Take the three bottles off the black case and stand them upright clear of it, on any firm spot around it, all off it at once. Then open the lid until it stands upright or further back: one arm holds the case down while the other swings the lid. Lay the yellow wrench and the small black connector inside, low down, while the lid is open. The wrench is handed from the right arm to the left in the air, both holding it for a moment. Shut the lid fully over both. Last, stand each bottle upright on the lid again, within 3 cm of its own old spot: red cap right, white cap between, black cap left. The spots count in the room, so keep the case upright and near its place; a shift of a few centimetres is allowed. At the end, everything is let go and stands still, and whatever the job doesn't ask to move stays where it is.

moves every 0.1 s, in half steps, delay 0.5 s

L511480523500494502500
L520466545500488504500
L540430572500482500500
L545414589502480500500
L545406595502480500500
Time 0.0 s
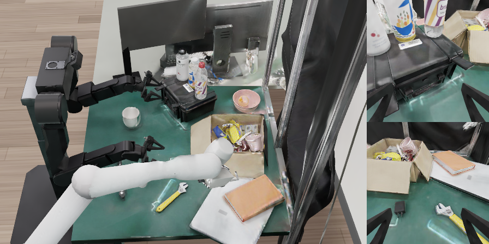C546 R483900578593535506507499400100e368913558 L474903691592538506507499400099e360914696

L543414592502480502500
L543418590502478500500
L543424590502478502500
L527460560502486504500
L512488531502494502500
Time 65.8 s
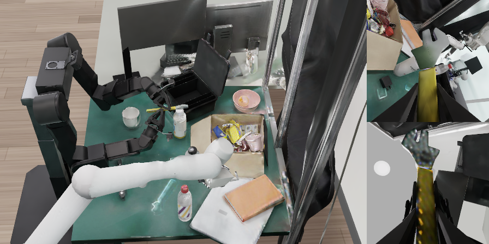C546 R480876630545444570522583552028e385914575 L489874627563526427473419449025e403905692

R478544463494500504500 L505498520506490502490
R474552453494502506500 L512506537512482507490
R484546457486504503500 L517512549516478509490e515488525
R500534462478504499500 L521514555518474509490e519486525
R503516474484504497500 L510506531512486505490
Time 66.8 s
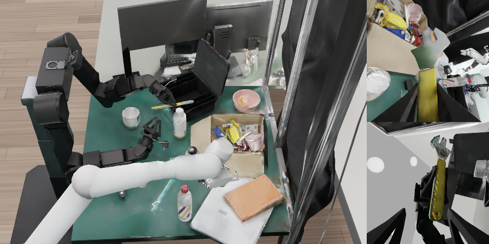C546 R475885622543451575522587545060e379914565 L496880641574541447494424435025e406903696

R513504483482502497500 L516522531514484509490
R511502487482502495500 L518522535513484511490
R513506491478502495500 L520534547517476515490
R511504489484502497500 L518522533514484509490
R511504491482502497500 L520524535513484511490
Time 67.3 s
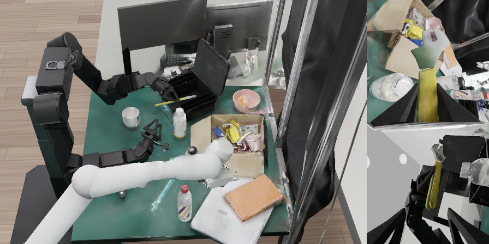C546 R476890621544463582521593530060e380913562 L499883652579551467513432427025e410900699

R510508495478502497500 L519536549517476515490
R508502492484500497500 L518522535514484509490
R511502491482502497500 L520524541513482511490
R510510493476502497500 L519534551517474515490
R508502492484500495500 L518522537515484511490
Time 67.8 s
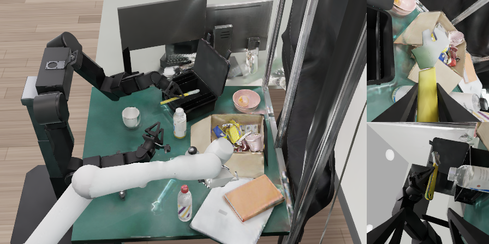C546 R478892619545475586522596517060e382912556 L503887662579560486531442425025e415895701

R511502491482500495500 L520526543515482513490e517488491
R512508493478500497500 L517536555519474515490e517490485
R508504492484500497500 L516532533509482513490
R511502491482502495500 L519528527511482513490
R510510493476502497500 L520528537513476513490
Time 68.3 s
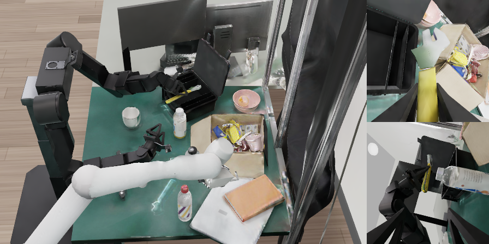C546 R479895617545488588523597502060e384910551 L509891674574567508549454426025e420891703

R508502492484500497500 L521520525511484511490e520492469
R511500491482502495500 L516526529513482513490e516496463
R512508493476502497500 L514542535511474517490
R508502494484500497500 L511536525509482515490
R511500491484500495505 L506522536511480513490
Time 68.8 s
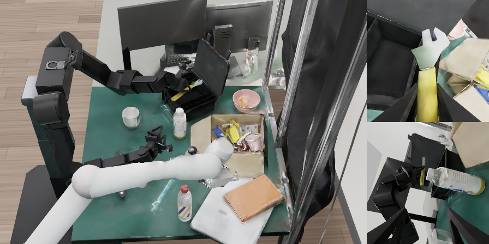C546 R481899616545502589523596486060e386908547 L513895688565570531567468433025e424887702

R511510491478500495505 L499516548515472513490e522486471
R513512489472500497500 L493510558519468517490e525480475
R515508487472502497500 L477518547513468521490
R513504491476500495500 L476544537507478520490
R510504493480500495500 L485566527499488518490e497510474
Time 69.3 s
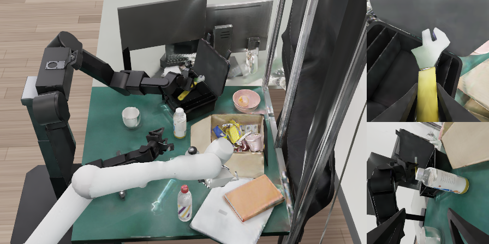C546 R482901615546514588524593473061e389906543 L516899698552570549580480443025e430883697

R508506492482500497500 L481574519493488518490e492520466
R508504492482500497500 L480594495481492517490
R511504491482500495500 L487604479479500515490
R511502491482502495500 L487596483481500513490
R508502492486502497500 L485576485487500511490
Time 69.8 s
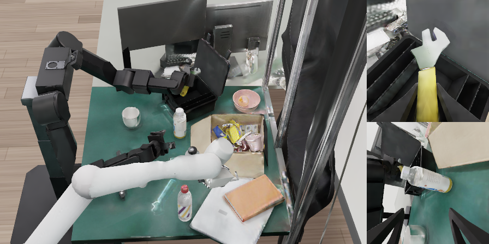C546 R484906613546532583524585454064e393903540 L513902713531568567592496462025e434880695

R508500494486500497500 L485576485493500510490
R511504491480500497500 L491586480494502508490
R511502489482500495500 L487580475491502510490
R513504489480500495500 L485570479493502510490
R513510489474502497500 L495548486
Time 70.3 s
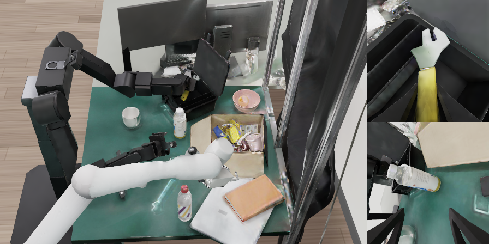C546 R485908612547542578524579443064e396901538 L512919715522578558594498466025e433882690

R515508489472500497500 L497538482
R515506491474500495500 L499532476
R515508487474500495500 L499522478
R513512489474500497500 L497514480
R515512487472502497500 L499506480498502502519
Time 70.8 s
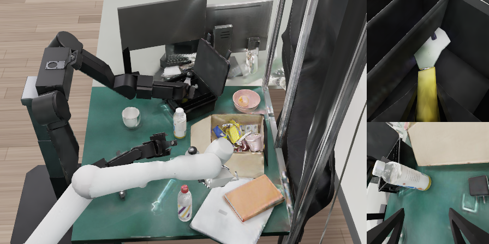C546 R487912610547555569524567430064e399899536 L511933716522579557594499466025e432883687

R515510487474500497500 L499506480498502502519
R515512487474500497500 L501506480498502502515
R517516481472502497500 L497510480
R517516485472502499500 L495484484
R517518483472502499500 L496452492
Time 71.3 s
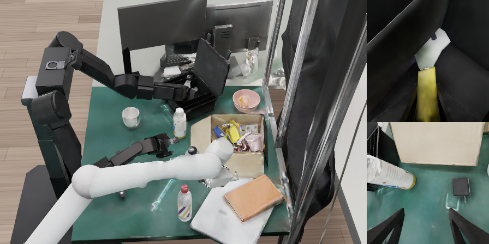C546 R489916608548568555525549417064e405896536 L511936715520580556594500466027e433883686

R517516485476502497500 L506424504512504493500
R515516485478502499500e516494509 L497430510520502491500
R513514487482502499500 L487452515518500495500
R515512489484502499505 L487464519518500497500
R510508497484502499505 L489466521522500495500
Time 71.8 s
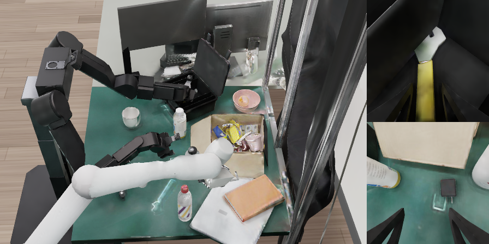C546 R491919606549578539526529408064e411893536 L512931711519582553594500465042e433882686

R512506499488502497500 L489476515518500495500
R510506501490500497500 L485488511514500499500
R510506499492502500500 L485496515512498501500
R510504499492502500500 L487498517512498501500
R512502499490500497500 L487498517510498501500
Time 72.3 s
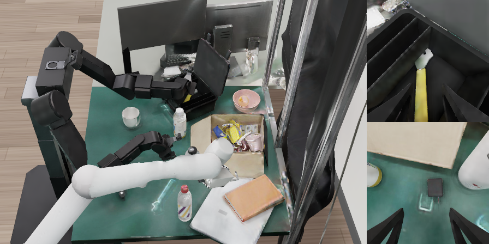C546 R493923602550583525525514404067e414892537 L513914711526572564593498464042e433882687

R510502499490500497500 L487498513510500501500e486516495
R510504497490502497500 L487496515510498501500e484518491
R510504499492502500500 L484512505500496500500
R510504501492502500500 L488510493504500502500
R512500499494502498500 L490514493
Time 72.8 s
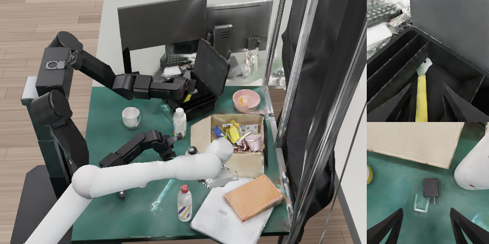C546 R493924602550584519526507404067e416891538 L513909710528566569593498464042e433883687

R508500500 L490516497
R508500500 L490518495
R508498500 L490518497
R508498500 L490518497
R506498500 L490518497
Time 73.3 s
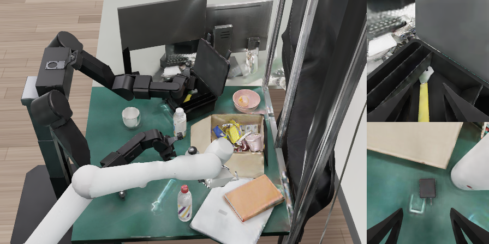C546 R494925601550585514525501403067e418890539 L513904714528561574594499465042e432883687

R506498502 L490516497
L494510498
hold
hold
hold
hold
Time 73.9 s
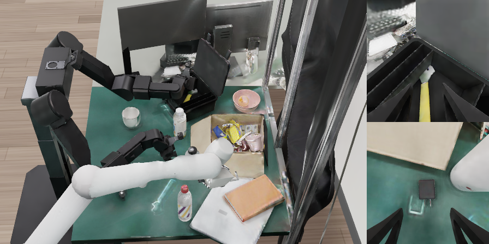C546 R495925601550585513524500403067e418890539 L511906713527561574594500465042e432884687

R510516501500496500500
R520532503500494500500
R526546503500494502500
R526550505500494504500
R522546505
R520542503 Le495508488
R512534507 Le495508486
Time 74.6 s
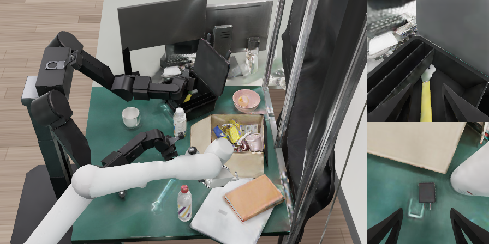C546 R497927601552584513527499404067e419890540 L511907713527561574594500465042e431884687

R508530504 L496512496494500500500
R508520504 L498506504
R506514504 L498500508
R502508504 L500496508
R498504506 L500496508
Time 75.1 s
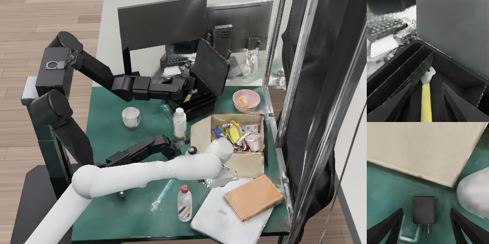C546 R503936603551585514529498404067e421890544 L512905713528560575594500465042e431885686

R498502506504498502460 L500500504
R498502506504498502460
R498502502502500500469
R498500502502500500489
R498500502502500500489 Le499504488
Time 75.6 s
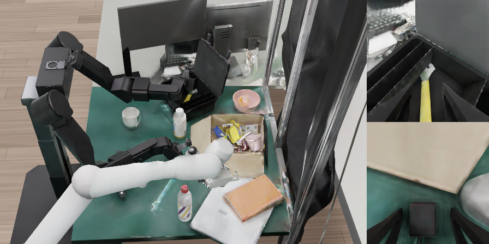C546 R505940603551585514529498404067e422890546 L511907712528561574593500464042e431886685

R498500502502500500489 Le499504488
R482474499 L498506492
R466450498 L503502486
R476454503 L502498494
R458478498
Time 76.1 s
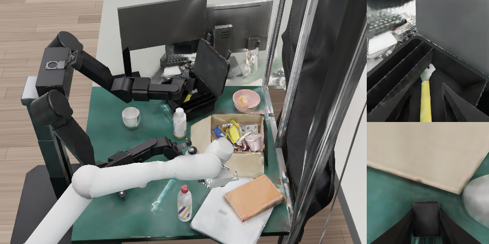C546 R505940603550585515530499405035e422890545 L511906714528560575593501464042e430886685

R434494497
R418498502
R420504504
R422504506
R418510506
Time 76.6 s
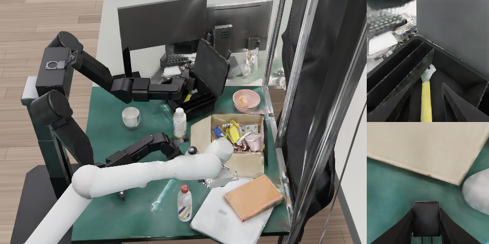C546 R500933604550585516529501404035e420891543 L511907713528561574594500465042e430886684

R440510503e456520492
R442508503e456520494
R436506503
R422506506
R442506501
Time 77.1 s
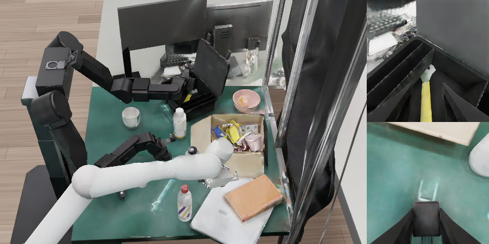C546 R482934605550585516528501404035e410895539 L511906713528561574593500464042e430886684

R442506503
R436506501
R415512508500500502490
R434514507
R470498534500506500490
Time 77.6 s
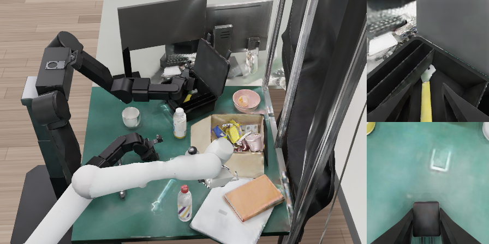C546 R467938607549585516530501404035e399900538 L511906713528561574594500465042e430886684

R497484558498516496490
R498488570504508498490
R525488555504504500490
R555490519496512500490
R577482524496514496490e547502557
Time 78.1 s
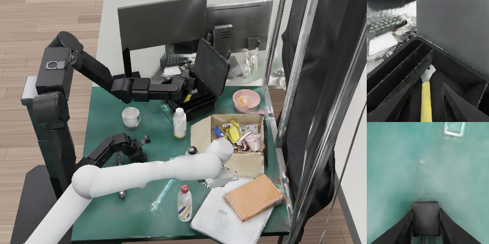C546 R455939607550586511525498403035e393903540 L511906713528561574594500465042e430886684

R552482531502508496490e529504550
R549488523500510498490
R559492515496512500490
R579482524498514498490
R557480525500510496490
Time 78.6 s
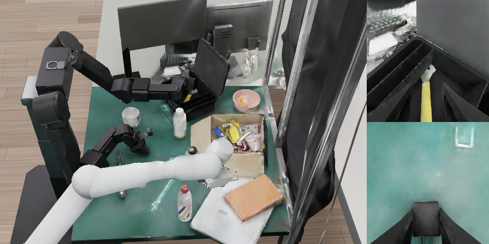C546 R461936621551586509517500402035e399906552 L511906713528561574594500465042e430886684

R549502519500510500490
R555518517498512500490
R547514513498510500490
R526514507
R506532494
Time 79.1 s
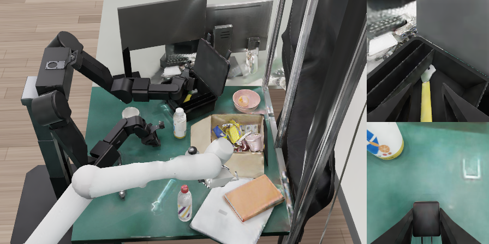C546 R474932629553585507511501401035e408905565 L511906713528561574594500465042e430886684

R501538488
R494534492
R492524498
R492514498
R496508500502502504517 L485504487498510502506e474526501
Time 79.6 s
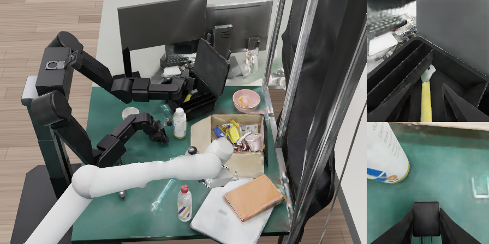C546 R483935632555584503506500400035e412904572 L511906713528561574594500465042e430886684

R496506498502502502517 L469508476496520506506e449548511
R496506498500502502514 L450518463494528506511
R496506498e504498496 L446508463498534504509
R496506498e504496494 L466490492500518498506
R498476498 L472486491502518498509
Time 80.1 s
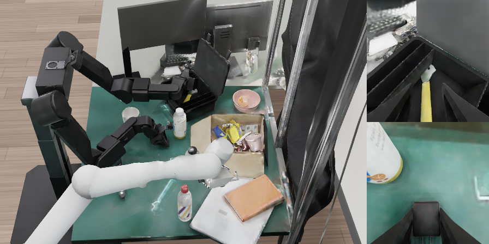C546 R482939631554584502506499400036e412904572 L511906713529561574593501463043e428888684

R500448498 L472488466500528502508
R512442501500498492500 L469494474500520500505
R519430487503498488500 L469508478500518502508
R506430468499500490500 L477500473500522502507
R508426462499500488500 L472500464500524502505
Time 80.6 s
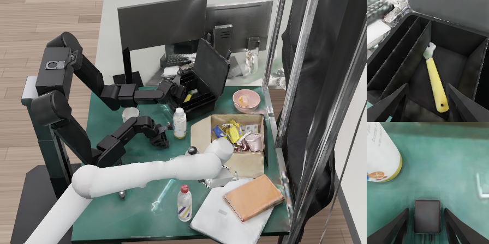C546 R481940631551586502504500400050e412904572 L501912703539568562582504443055e414900686

R510432454501498484510 L468510458500524506500
R507442442503498480510 L472508456498526504500e462518496
R504454430501500482506 L476504457498524502500e464516492
R496462430501500484507 L471510448496522504500
R494464432503500484507 L475510435494526506500
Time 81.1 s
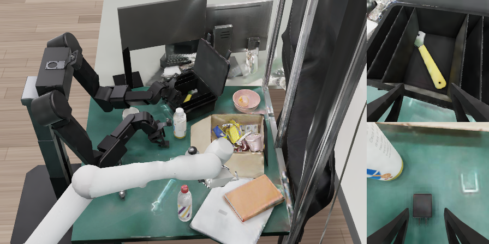C546 R480928627552586502504499400050e414902566 L493913691549571550567505426066e404905688

R494464432503500486505e482484429 L478508431494526506500
R496464428503500488508e482480427 L480508431496524504500
R498460430501500484507 L480510423496526504500
R494464432503502486500 L478514421494528506500
R491468433503500488508 L478514423494526506500
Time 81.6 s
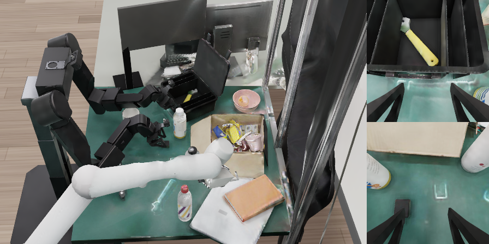C546 R482917613564577502505499400064e413899552 L486916680555575537550506414066e396909687

R494464432501500486508 L480512427496524506500e487506479
R494462428501500486505 L480512419496526506500
R494464432503500486507 L478514417494526506500
R494462430501502486507 L480514421496526506500
R493466436501502488500 L482514431496524506500
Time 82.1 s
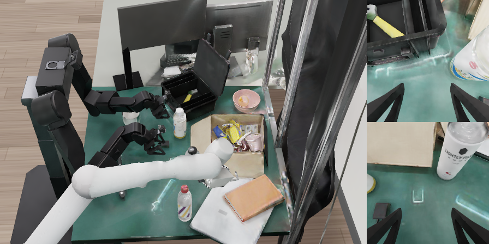C546 R482910597572569503505500400074e406896537 L481919664557579523531505405066e392911685

R494474458500500492500 L489508449496518504500
R494478466500500492507 L488510461500514504500
R494478470502498492507 L488510461500512504500e512496507
R492482464500500494505 L488512457498512504500e516496509
R496482468 L496508470502512502500
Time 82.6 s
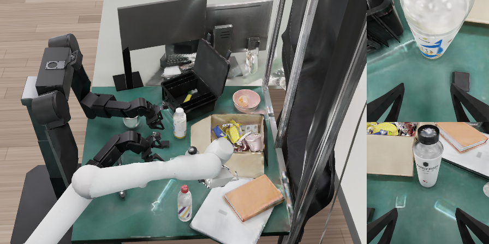C546 R482902580580560503504499400084e399891524 L477922646556582507509502400066e390911681

R497484480500500496500 L501504484502508502500
R497486484e485494489 L503504486502508500500
R493490484500500496500 L503504486502508500500
R495490484 L503506486502506502500e521492515
R495488484 L503506488502506502500e523492517
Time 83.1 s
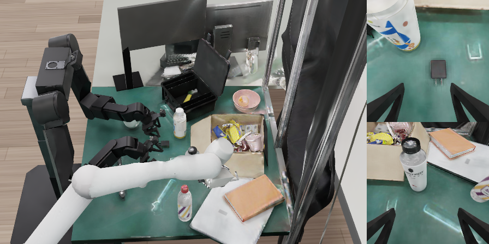C546 R481899573582557504505499400090e393887517 L473923636555584499500499400066e390911680

R497486482500500496500 L508502492504508500500
R497488490 L512502507
R494496496 L512502509
R496494500 L511502511
R496494500 L511502511
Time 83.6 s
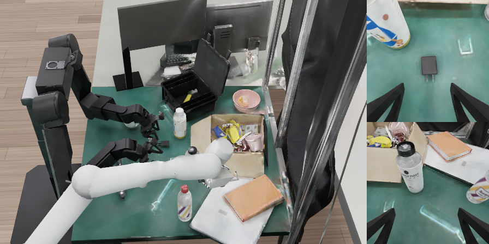C546 R481898570584555503505499400090e391886515 L472924631553584495495497400066e391911680

R496494500 L510502509
R496494500 L504502502
R498496498
hold
hold
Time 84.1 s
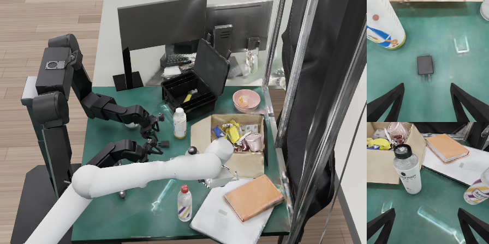C546 R481897568584553503505499400090e390886514 L472924631553585495494498400066e393911680

hold
hold
L510516501
L522530497
L528544499
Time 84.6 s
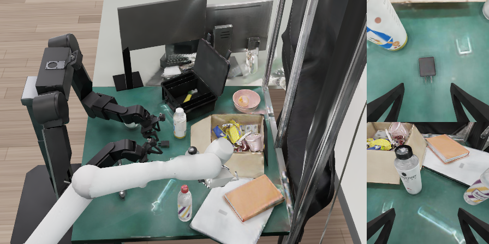C546 R481896568585553504505499400090e390885514 L473924631553585495493499400066e394910681

L530548500
L526544499e522492503
L522538497e524490503
L518524495
L512524503
L506520500
L508514498
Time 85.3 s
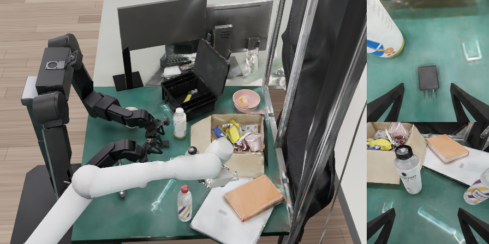C546 R481896568585553504505499400090e390885514 L479934631553585495494498400066e396909681

L506504496e516494507
L504500496e516492509
L504494498502502496460
L500500502500500498460
L496502500500500500468
